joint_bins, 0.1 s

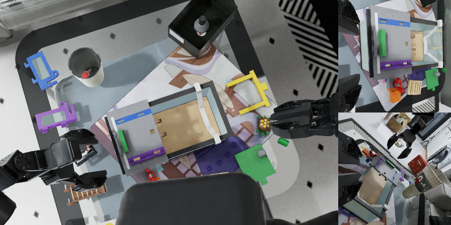R joints -46 -113 96 -130 -78 -7 40, 218 -256 297, 29 83 -47, 64 -53 -55, 16. L joints -31 70 -64 -121 22 21 -40, 289 135 153, -2 -63 -77, -100 2 0, 68. Camera 130 16 1174, 20 -7 -98, -33 -94 0

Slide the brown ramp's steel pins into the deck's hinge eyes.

128 128 128 128 128 128 128 50 133 133 128 134 127 114 129 209
